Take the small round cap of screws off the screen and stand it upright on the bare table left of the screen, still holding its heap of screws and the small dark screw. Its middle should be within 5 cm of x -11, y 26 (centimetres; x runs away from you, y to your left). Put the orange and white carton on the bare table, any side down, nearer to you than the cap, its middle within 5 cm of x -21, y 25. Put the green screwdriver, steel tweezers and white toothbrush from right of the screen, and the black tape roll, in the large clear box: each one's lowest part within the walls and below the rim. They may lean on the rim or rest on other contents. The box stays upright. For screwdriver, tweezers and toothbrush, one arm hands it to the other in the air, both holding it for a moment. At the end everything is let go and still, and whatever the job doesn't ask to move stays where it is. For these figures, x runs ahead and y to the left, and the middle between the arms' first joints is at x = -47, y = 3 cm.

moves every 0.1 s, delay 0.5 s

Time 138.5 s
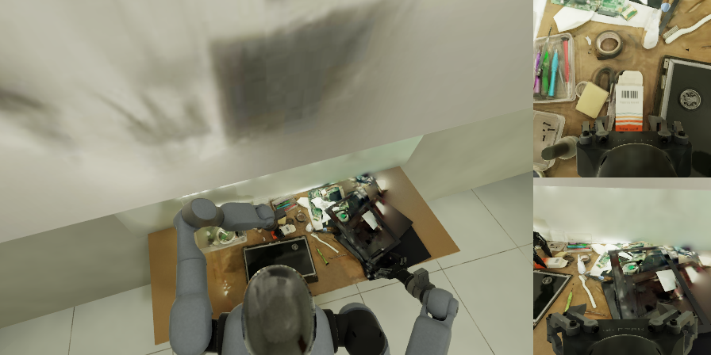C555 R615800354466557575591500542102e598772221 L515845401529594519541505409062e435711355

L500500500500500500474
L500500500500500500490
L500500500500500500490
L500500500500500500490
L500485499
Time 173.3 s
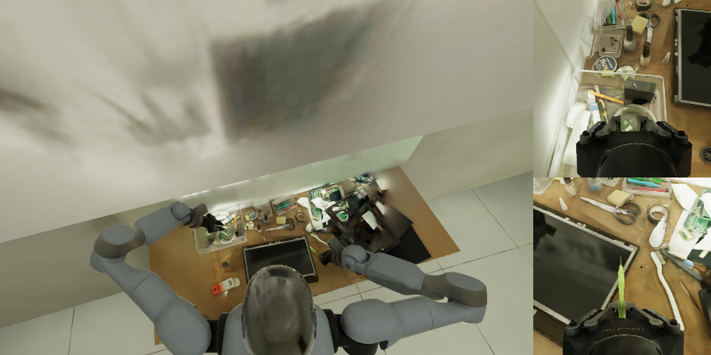C555 R555835366470589535576500565009e643725294 L445827399550585519535501406024e381702323

R473494502500485500492 L528493483499505502500e501500501
R477494502500488500492e489492527 L526493485500504501500e500502500
R478494505501488500492e487488529 L527493484500504501500
R475494503501485499492 L527494481499504502500
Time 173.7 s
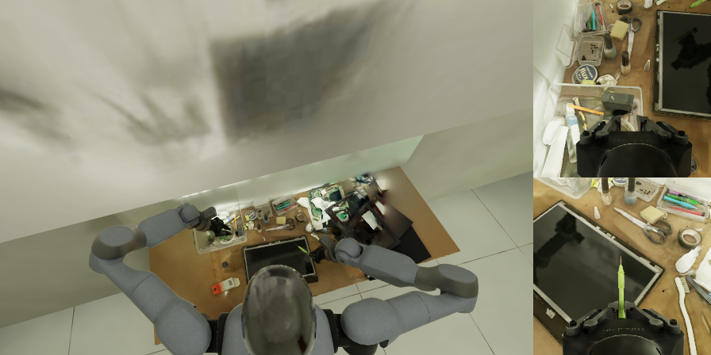C555 R545832367463588529562501579009e641727301 L454825392549586515530500405024e381701322

R477494504501488499492 L526492485499504501500
R477494504500488500492 L526492485499504501500
R474494503500485500492 L528493483499505502500
R477494505501488500492e480485528 L526493485500505501500e506499507
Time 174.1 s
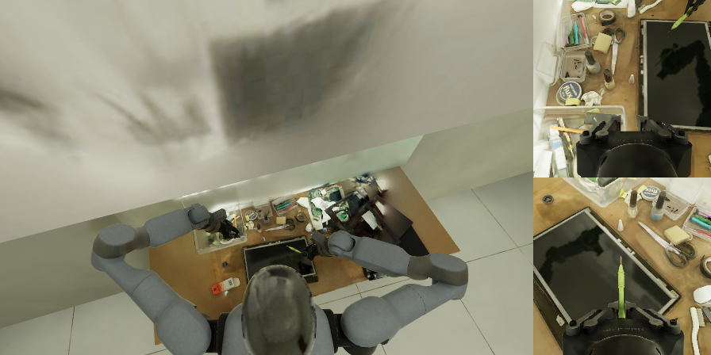C555 R534830368458588520544501590009e637726312 L464823386547588512525500403024e383700324

R477494504501488500492e478482529 L525493486500504501500e506499507
R475494503500485499492 L528493483500504502500
R478494505501487500492 L526494483499505502500
R478495506501488500492 L524498485499504502500
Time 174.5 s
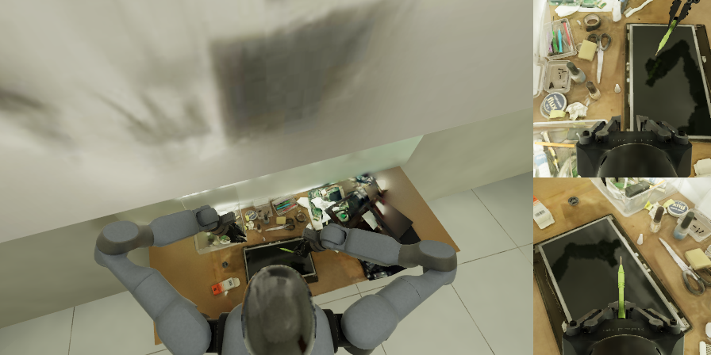C555 R525828368455588512528501596009e632724321 L474821380545589509520500402024e385698326

R478496503500487499492e474487524 L523501488500503502500
R476494504501488500492e472485523 L525502486500504501500
R489496505501494500492 L513502491e514490511
R498499502 L508507496e514491510
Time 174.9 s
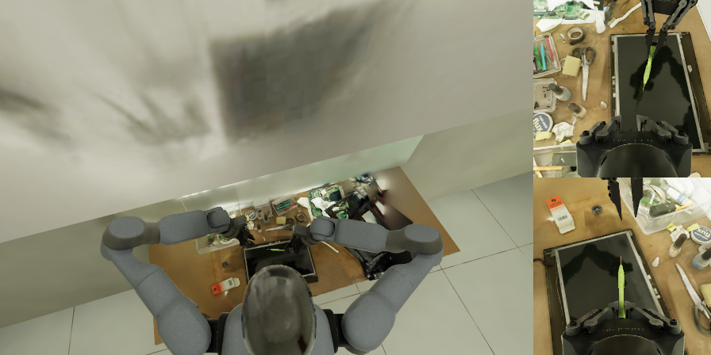C555 R513825369453588503506500600009e622718334 L486817373544590506513500401024e389697330

L504511500
L504513498
Re495489504 L503511499
Re494487504 L503509499e511496508
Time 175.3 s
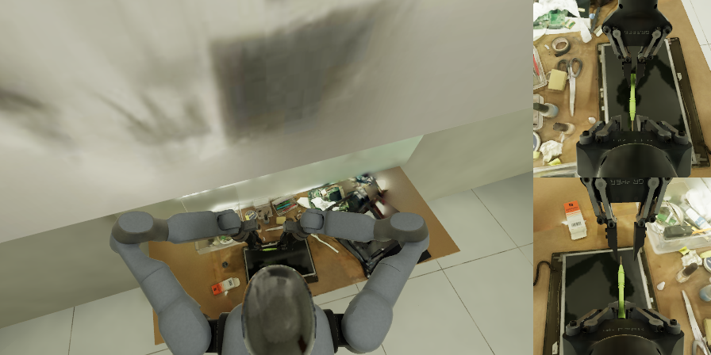C555 R506824370453588496492500600009e614715341 L493818370542590504510500401024e394697335

R501500502 L503507500e512493507
L501506501
L500505501
L501506499
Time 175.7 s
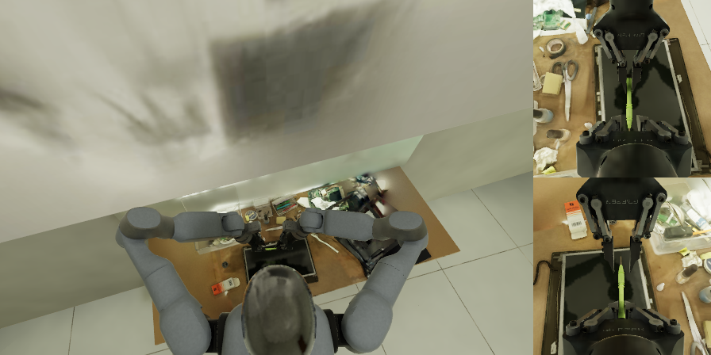C555 R506824370453588496492500600009e613714341 L496821370542591504509500400024e398696338

Re494488504 L502506499
Re494489504 L501504499e507496504
Le505495502
L497500500
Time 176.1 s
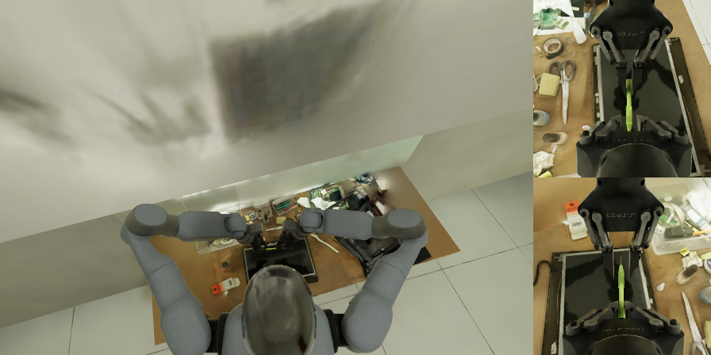C555 R506824370453588496491500600009e612712342 L497824370542591504509500400024e402695340

hold
hold
hold
hold
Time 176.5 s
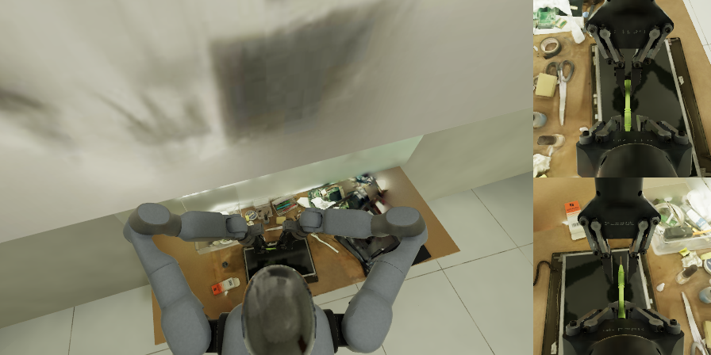C555 R506824370453588496491500600009e611710343 L498825369543590504509500400024e403696341

hold
hold
hold
L500500500500501500475
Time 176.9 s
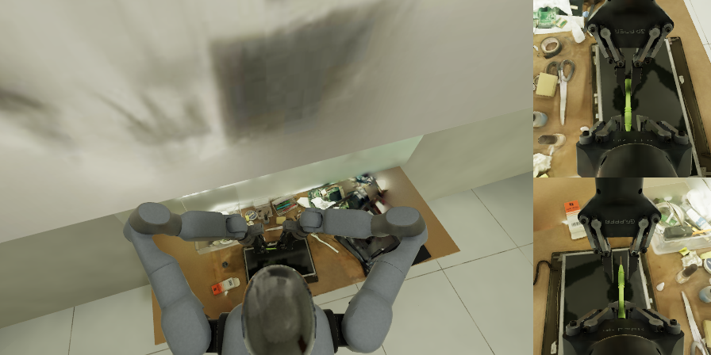C555 R506824370453588496491500600009e611710343 L498825369542591504509500400024e404695341

L500500500500501500475
L501500500500500500484
L501500500499500500491
L501500500499500500491
L501500500500500500491
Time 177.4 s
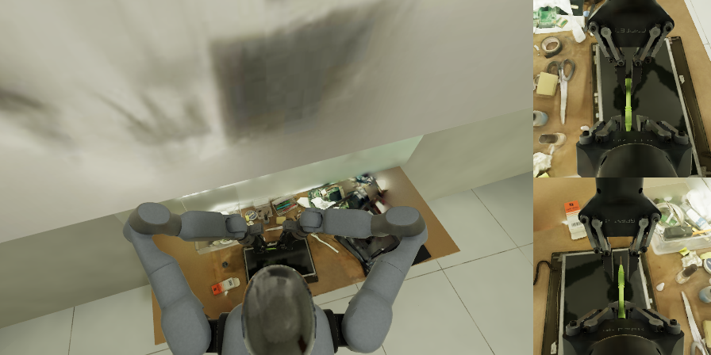C555 R506824370453588496491500600009e611709343 L498825369542591504509500400020e404695341

hold
hold
hold
hold
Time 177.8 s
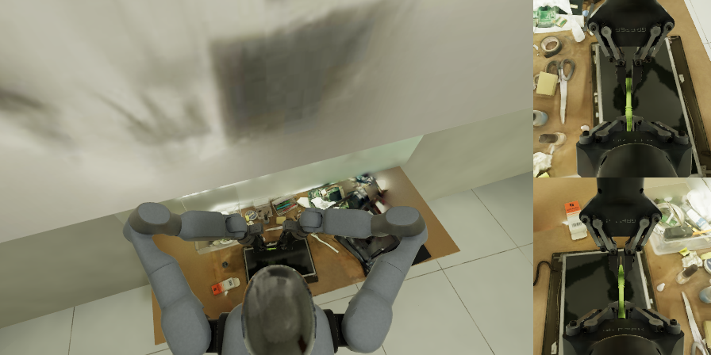C555 R506824370453588496491500600009e611709343 L497825369542591504509500400009e404695341

R500500500500500500520
R500500500500500500520
R500500500500500500517
R500500500500500500505
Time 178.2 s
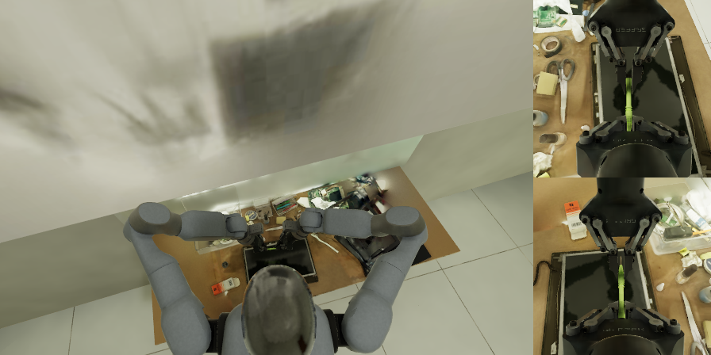C555 R506824370453588496492500600009e611709343 L497825370542591504509500400009e404695341

hold
hold
hold
R503495500 L485500499500498500491
R505491500 L470500499500496500491
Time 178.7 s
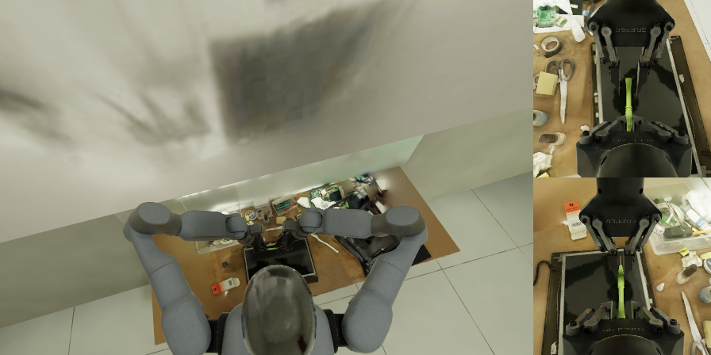C555 R506824370453588496492500600027e611709343 L498825369542591504509500400009e403695341

R504493500 L475501500500497500491
R506493499 L477501502501492500491
R510490500500501500500 L470500505502486500491
R509491501e504487496 L472501503501488501491
R514498501499503499500e505490495 L477501503501488501491
R520503504500505498500 L475500507502484500491
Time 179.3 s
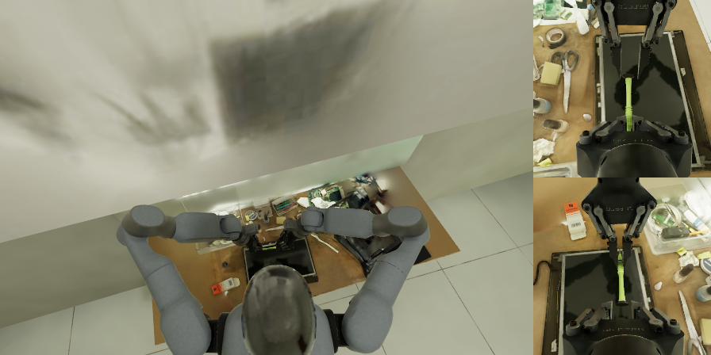C555 R507822371453588496492500600027e612708342 L491826370542591505512500401009e399694338

R524506506500506498500 L469501508502481501491
R524508505499506499500 L470502506502481501491
R524509506499507499500 L471501506502481501491
R525510507500507498500 L470502505501481501491
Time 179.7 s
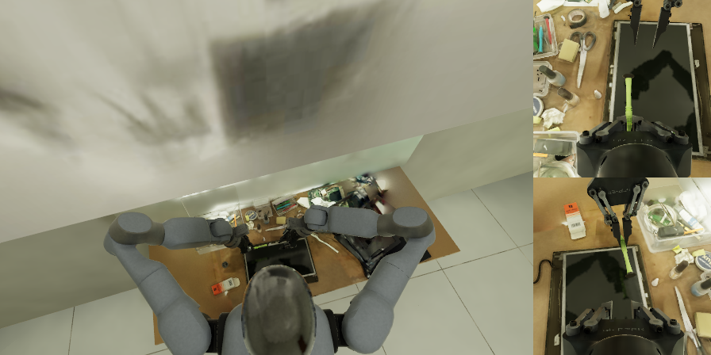C555 R511819372453588497494500600027e615705340 L480826372539591515530503405009e390695330

R525510506500507498500 L471502506501481501491e491501488
R525510506500507498500 L471501507501481502491e493500490
R525510506499507498500 L470501508502481502491
R524510507499507498500 L470501508502481502491
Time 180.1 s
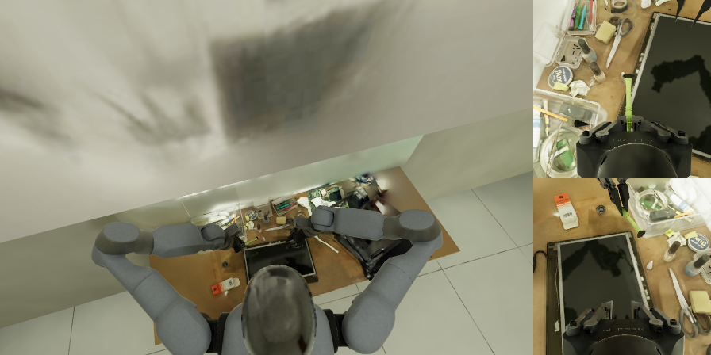C555 R521822374455589501503500600027e619705336 L468826377532590529555507417009e383697324

R525510507499507499500 L471501507501481502491
R525510507499507499500 L471501508501481501491
R525510507499507498500 L470501509501481501491
R524510507500507498500 L469502508501481502491
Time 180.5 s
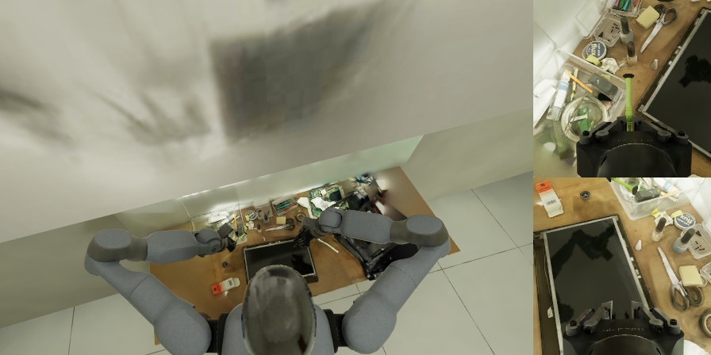C555 R530825377458591506512500599027e623706332 L455827380520590538575510435009e379699319

R525510506500507498500 L469500510502481503491
R526510506499508499500e505499494 L469501509501480503491
R525510507499508499500e504498495 L469501510500480502491
R526510508499507498500 L469501511501481502491
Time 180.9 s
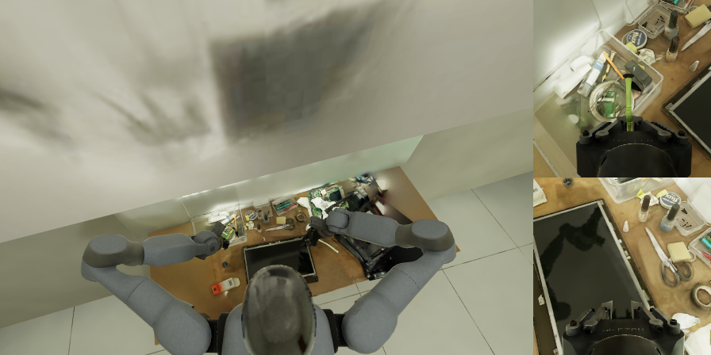C555 R539828380460591508520500598027e626706329 L445827383509590542588512455009e377701316

R525509508499507498500 L468501511501481503491e500510501
R525509507499507498500 L468501509500481503491e501511503
R525510506499507498500 L469502511500480502491
R523510506499507499500 L470503511500482503491
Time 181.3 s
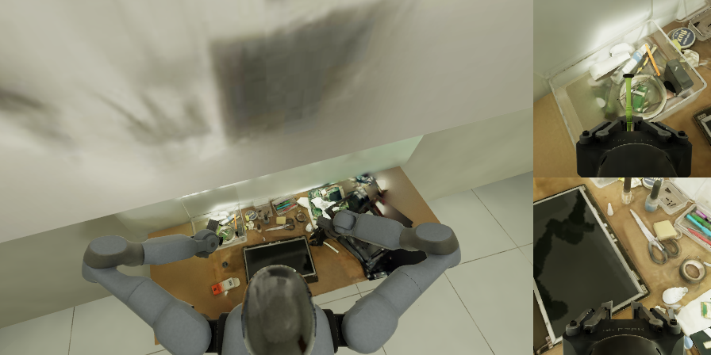C555 R550833383463592512531500595027e629707326 L432828387492590543598516485009e377703316

R516507504499504499500 L480502508500489502491
R511505502499503499500 L488509505500494501491
R508503501 L492514502500496501491
R507504501500502500500 L493515501500496501491e502512503
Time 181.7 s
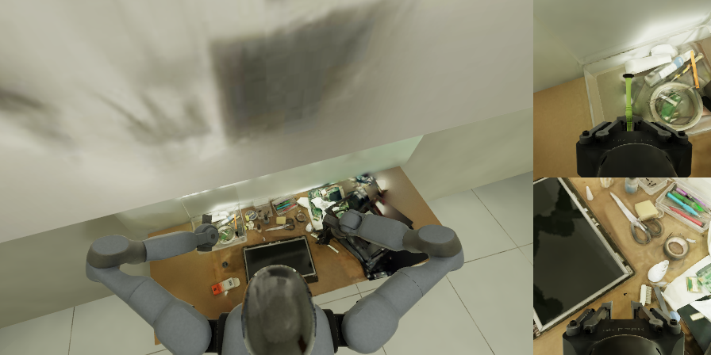C555 R558835385467593514539500592027e630707324 L421828390479589540598519509009e377706317

R507504500 L494512501500497500491e500511501
R506503500499502500500e498495502 L494510502
R505502500e497494504 L495507502501498500491
R504501502 L496506502
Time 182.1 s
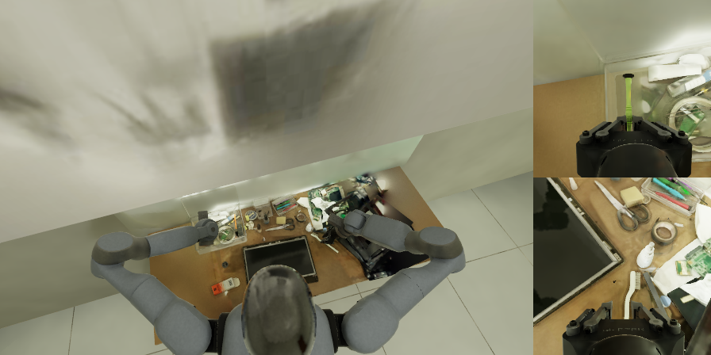C555 R564837387469594515544500590027e631708323 L414830393471589536595522523009e379707320

R502501501500501500500 L497506501500498501491
R502501500 L496505502
R502501500 L497506501
R503502500500501500500 L497505501500498500491
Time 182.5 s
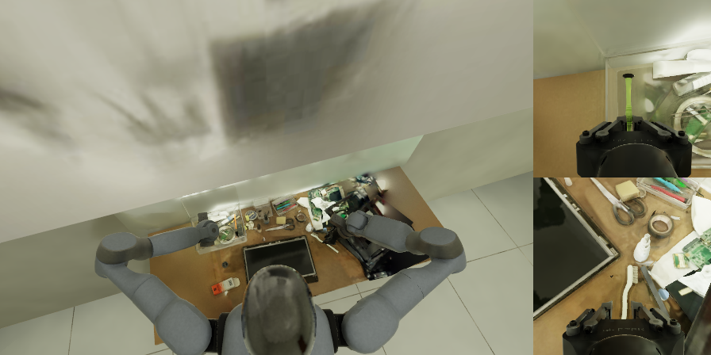C555 R567839387469594515546500589027e631708323 L413835393470589535594522526009e380711322

R502502499 L498502501
R501501499e497496503 L498500502
Re497496503 L498500501
hold
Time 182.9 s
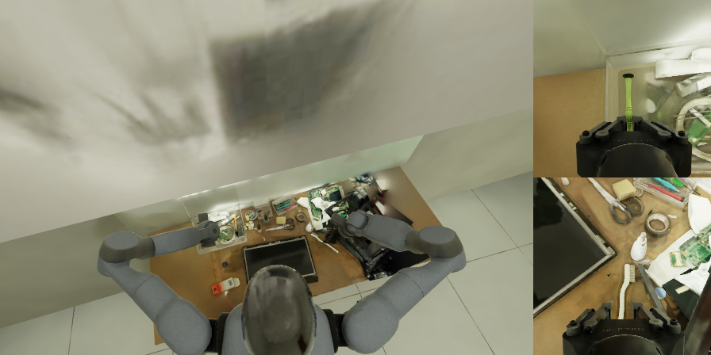C555 R567839388469594516547500588027e631707323 L412837393469588535594522527009e381712323

hold
hold
hold
hold
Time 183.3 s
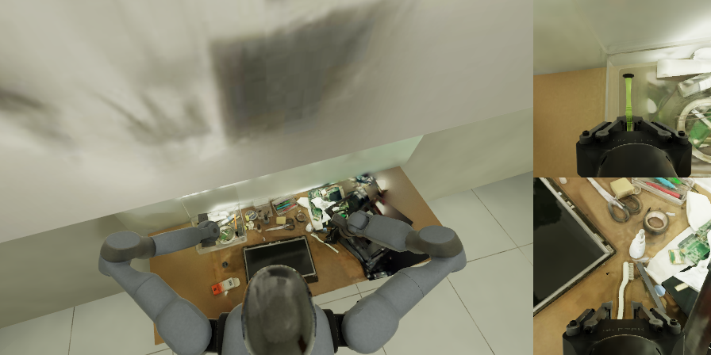C555 R568839388470594516548500588027e630707323 L412838393468588534593522528009e381712323

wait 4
R497506501 L500506500
R496512502 L500512500
R497511500 L500510500
R498509501 L500508501
R497508502 L500508501
R497508501 L500509500
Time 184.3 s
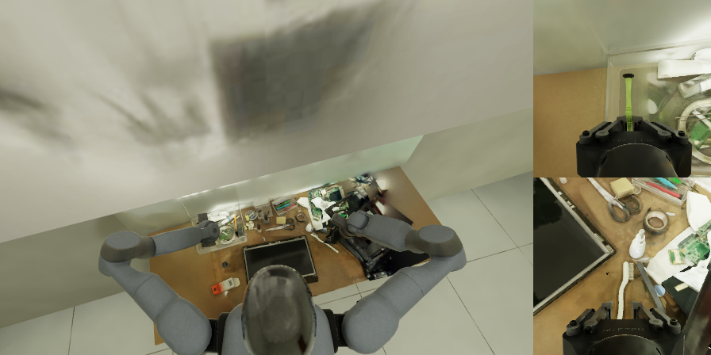C555 R568840388470594517547500588027e630707324 L411839393468588534593522529009e381713323

R497507501 L499508500
R497506501 L499507500
R498506501 L500506499
R498506501 L500506499
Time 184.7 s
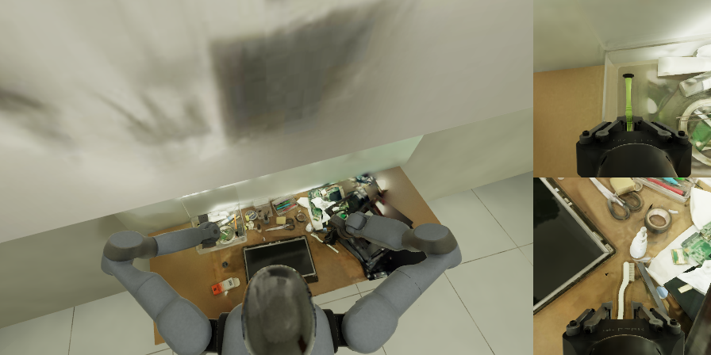C555 R567843389470594516547500588027e628708326 L412842394468588534593522529009e382714324

R498506501 L500506500
R498504501 L499504500
Le498504498
hold
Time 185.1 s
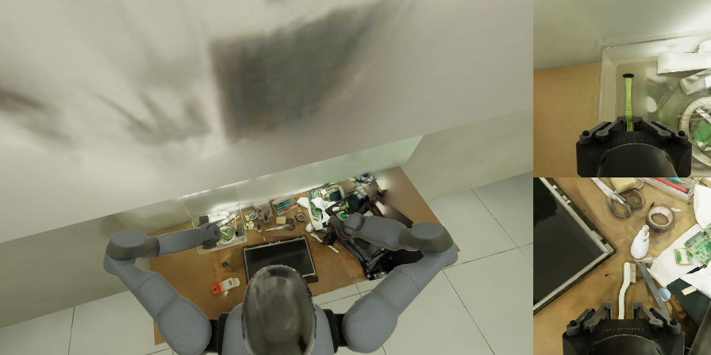C555 R566846389470594516547500588027e627710328 L411845394468588534593522529009e383716325

hold
hold
hold
R500500500500500500473 L500500500500501500523
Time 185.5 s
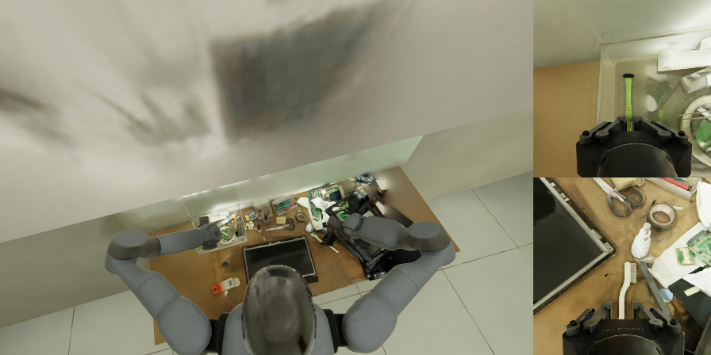C555 R566848389470594516547500588027e626711329 L412847394468588534593522529009e383717326

R500500500500500500473 L500500500500500500523
R500500500500500500482 L500500499500500500520
R500500500500500500491 L501500499500500500506
R500500500500500500491
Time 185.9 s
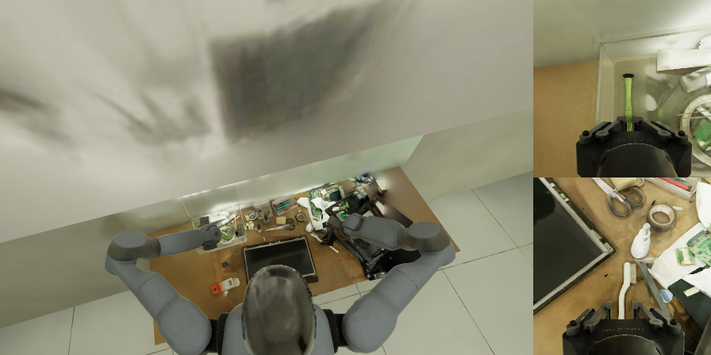C555 R566848389470594516547500588027e626711329 L412847394468588534593522529009e383717325

R500500500500500500491
hold
hold
R500494500 L500486500
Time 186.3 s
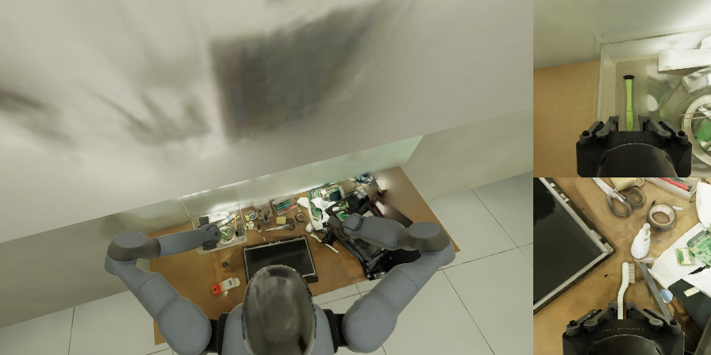C555 R566848389470594516547500588010e626711329 L411847394468588534593523529031e383717325

R500489500 L500472500500501500500
R499484499 L508465500501506499500
R499482498 L517466498501510498500
R499484498 L518473496500510498500e488494482
R493483496500497500491 L523482494500513498500e490499483
R487481492500494501491 L530488492500517497500
R478484490500492502491 L535492489500519497500
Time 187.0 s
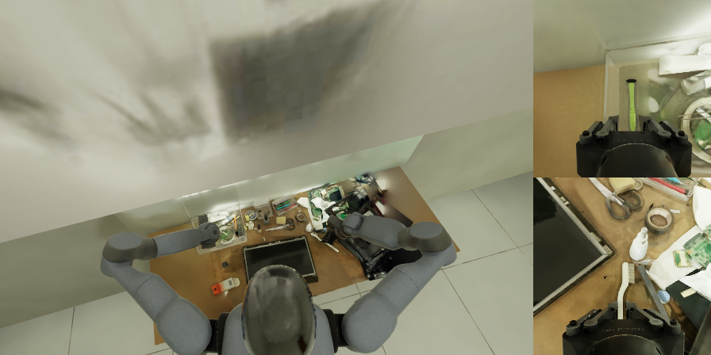C555 R566845390470594517548500588010e627710328 L411840393469588535594522527031e381715323

R475490489500492501491 L533491491501518497500
R472493488500490501491 L533493489500518497500
R472493488501490502491 L533493490499519498500
R472493489501490502491 L533493490499519498500
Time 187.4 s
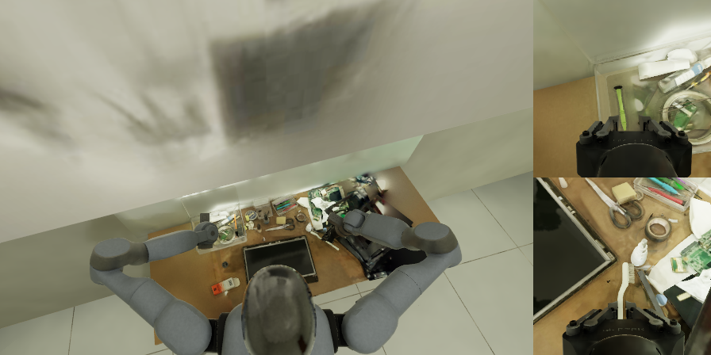C555 R563837389469594516544500590010e628706327 L421830391480589541598519507031e376711316

R472494488500490502491 L532493490500518498500e497500493
R471493489500490502491 L531493490499518497500e497500495
R473493488500491501491 L533493490499519497500
R472493488500490501491 L531491492500518498500
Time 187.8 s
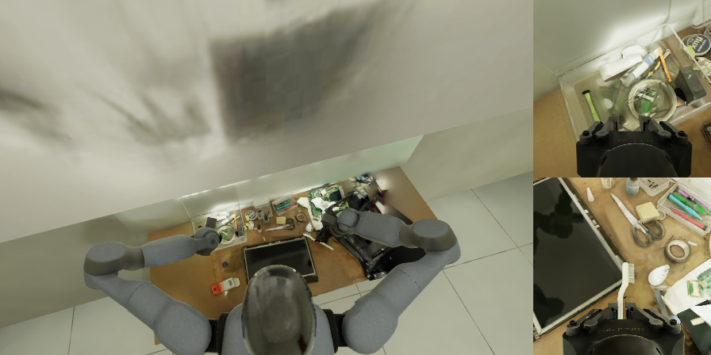C555 R554835386466593513535500594010e626704328 L433827388493589545597516484031e374710313

R472493488500490502491 L531493490499518498500
R472494489500490502491e491503508 L533493491498519498500
R473494488500490501491 L532493492498519498500e509484514
R472494487500491501491 L531492493499518498500e512481517
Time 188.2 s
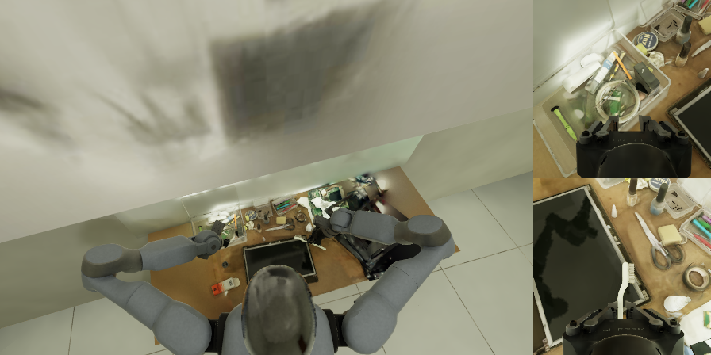C555 R543832382462592509522500597010e623703332 L447825384508590543590512458031e373709311

R472494487500490502491 L528492494499518499500
R472495487500490502491 L529493493499518499500
R473495488500490501491 L529493493499518499500
R473495488500490501491 L530494493498518499500e521479524
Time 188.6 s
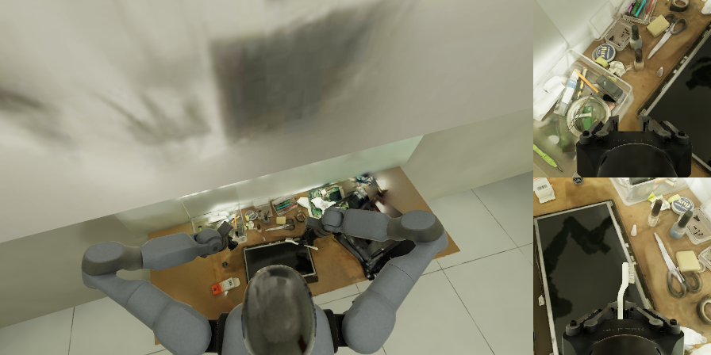C555 R532830379459591504509500600010e619703336 L461822379523590537575508435031e375707313

R473494489500491502491e488507509 L530493494498518499500e526475526
R474495489499491502491e489508508 L529495496499519500500
R476495490499492501491 L527498496499517500500
R484497494500494500491 L518499499499510500500
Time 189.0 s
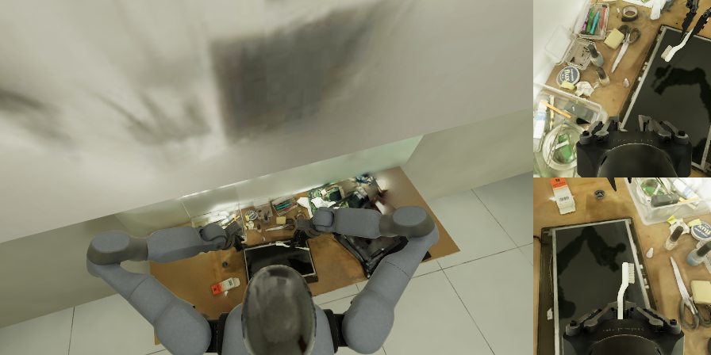C555 R521828375457590499496500600010e614703340 L474818375534590528555504417031e380700320

R494499498 L512506503500504500500
L510512504500502500500e518496516
L509514502500502500500e520495516
L505511504
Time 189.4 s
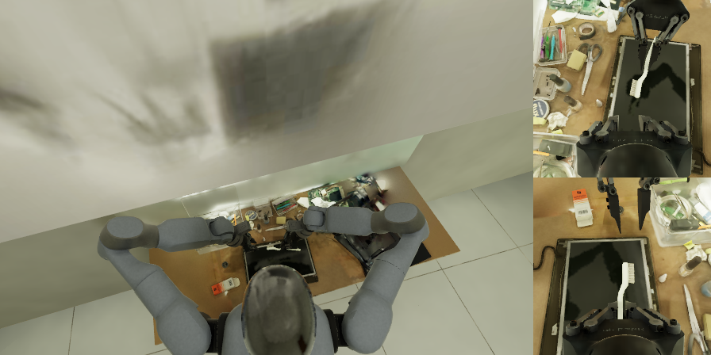C555 R509825370456589492482500598010e609704344 L488816370542590512528500404031e390693330

L503509504500501501500
L504507502
L504506503
L504505502
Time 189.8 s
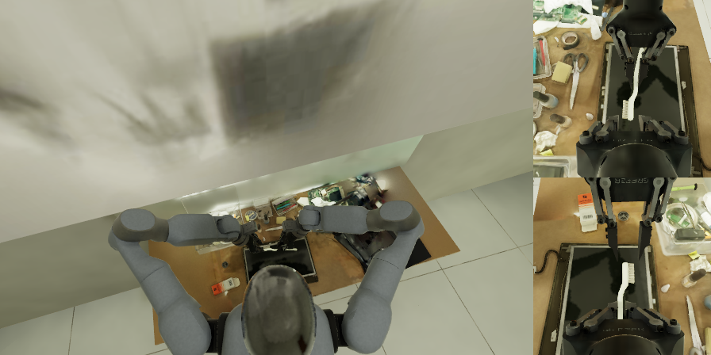C555 R507825370456589491480500598010e606704346 L494820369543590510523499403031e396693335

L504504502501501500500e509496506
L504504502e510495506
L501505503
L500503503
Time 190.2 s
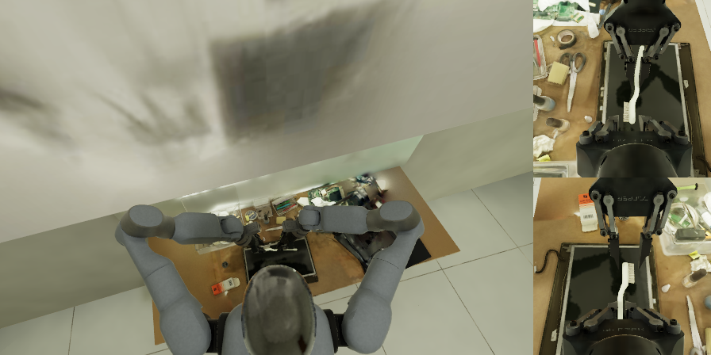C555 R507825369456589491480500598010e606704346 L495822370542590509522499402031e400693338

L499501502
hold
hold
hold
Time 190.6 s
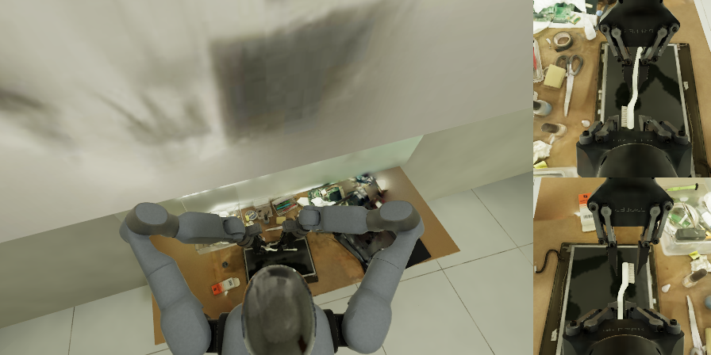C555 R507825369456589491480500598010e606704346 L497824370543590509521500402031e403692340

L499501501500500500468
L500501501500500500468
L500500501500500500479
L500500501500500500481
L500500501500500500481
L500500501500500500481
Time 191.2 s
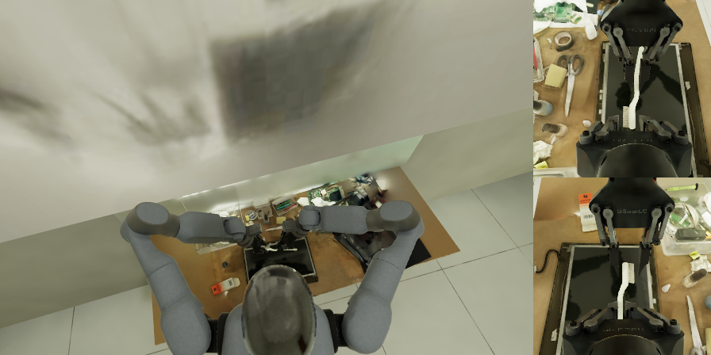C555 R507825369456589491480500598010e606704346 L497824370543590509521500402026e403693340

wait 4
R500500499500500500521
R500500499500500500521
R500500499500500501517
R500500501500500500505 L501500498
L500500498
L500500498
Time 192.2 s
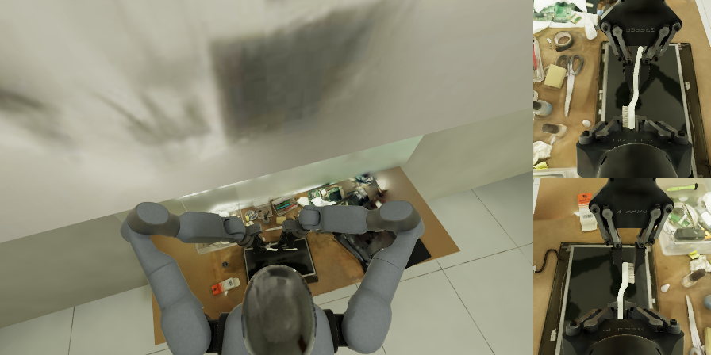C555 R508825370456589491480500598012e606704346 L497825370543590509521500402019e403693341

hold
R508490502 L486500496
R515479503 L471500494
R511483504 L476501496
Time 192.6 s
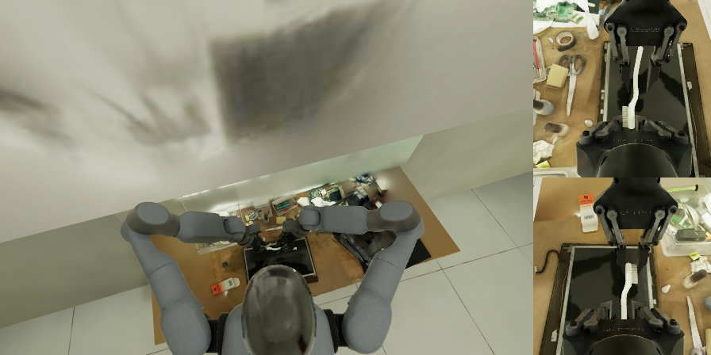C555 R507825369456589491479500598029e606704346 L497825371543590509521500402019e403693340

R516491501500502501500 L478500501500497499490
R526495497500504502500 L472499505500497498490
R534495498500505501500e534504474 L461501507500496499490
R520496498e522505483 L475500506501497499490e480507483
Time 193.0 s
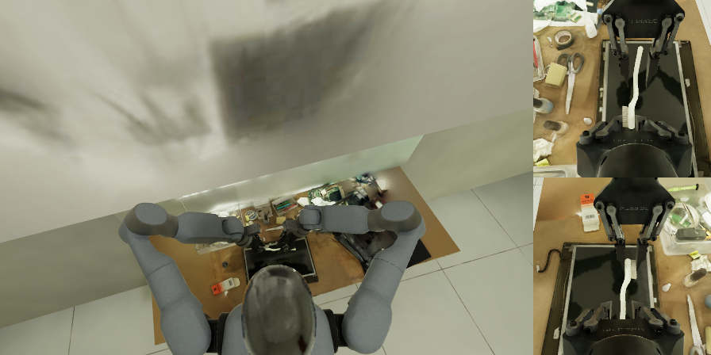C555 R509823369456589490480501598029e608703345 L493825370543590509520500402019e401692339

R518497498499503502500 L476500508501496499490e480509481
R525497497500504502500 L472500509500496498490
R535498498500505502500 L464501513501495498490
R521498497 L475501510501496499490
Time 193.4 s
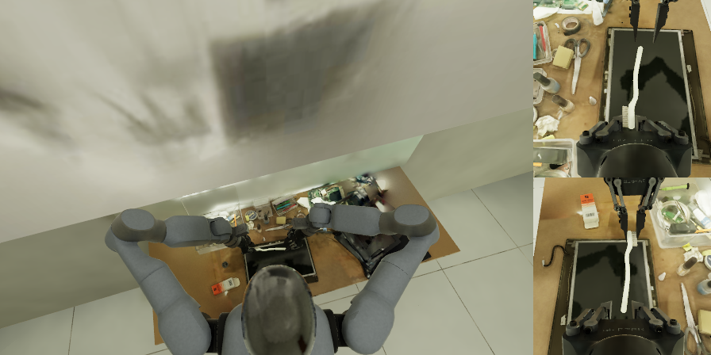C555 R518819370455589493483500599029e615700339 L482825370544589510523499403019e394692333

R522498498499503501500 L475501509501496499490
R527497497500504501500 L470500510501496499490
R534497499500505501500e526509466 L460501513501494499490e481511475
R521498497500503501500e517510477 L475500509500497499490e486510483
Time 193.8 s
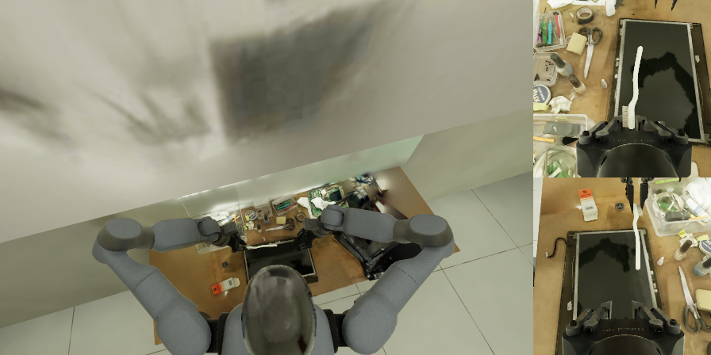C555 R528818369453588495488500599029e624702330 L472825373545588512528499404019e386694326

R520498499500504502500 L476500510500496499490
R526497498500504502500 L471499511501496499490
R534498499500505502500 L461501513502495499490
R522498500500503501500 L474501509501496499490
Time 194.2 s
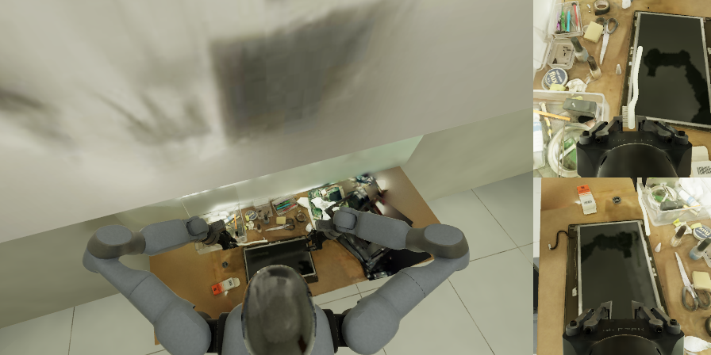C555 R539817368451587497493500600029e631702321 L460825377546587516533500405019e381695319

R522498500500504501500 L474501509501496499490e491509486
R527497500500504501500e513510472 L470500510501496498490e490511483
R535498499500505501500e514512466 L461501513501494499490
R522498501500504501500 L474500510501496499490
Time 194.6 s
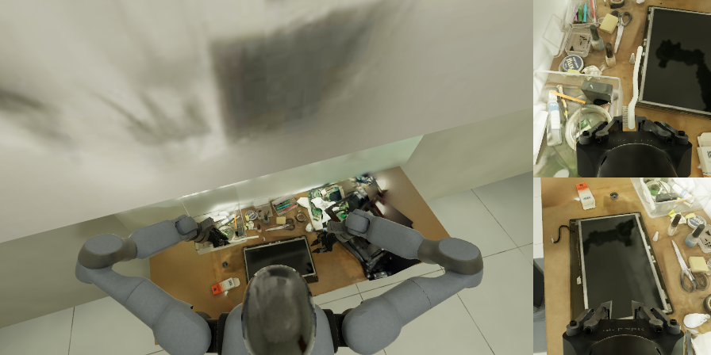C555 R549816367449586499498500600029e638705311 L450826381547586518537499407019e376698313

R508499501 L476505510501497499490
L471511509501496499490
L465513510501495499490
L476508506500497499490e497510496
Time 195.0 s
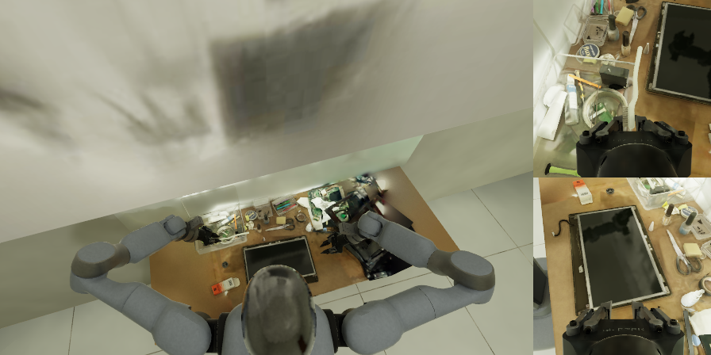C555 R561815365448585502504500600029e642707301 L436826385547585522543499410019e372701307

L487513504e499511500
L495516504
L496517502
L496513502
